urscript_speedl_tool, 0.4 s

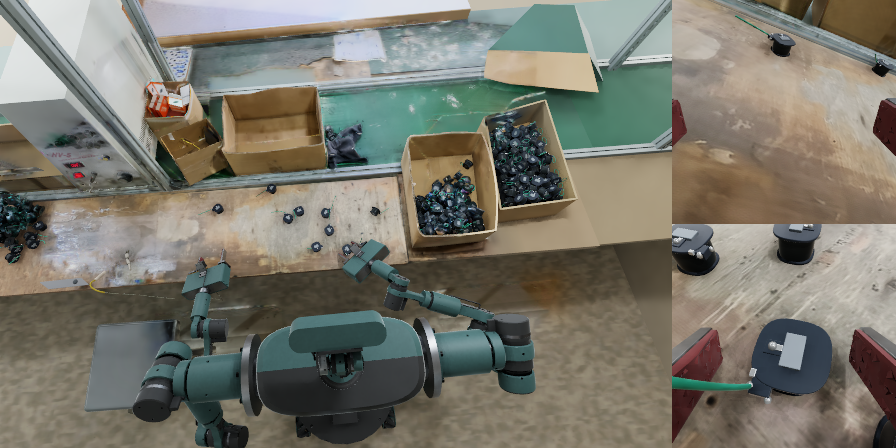R 26 1229 418, -56 61 56, 71 0 71, 58. L -451 1180 378, -8 37 93, 93 -31 21, 86. Camera 1257, -1 92 39, 100 1 0

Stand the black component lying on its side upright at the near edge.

speedl(in_tool([0.087, 0.049, -0.073, 0.00, 0.02, 0.00]), a=5) # right
rq_move(82) # right
speedl(in_tool([0.000, 0.000, 0.000, 0.00, 0.00, 0.00]), a=5) # left
rq_move(0) # left
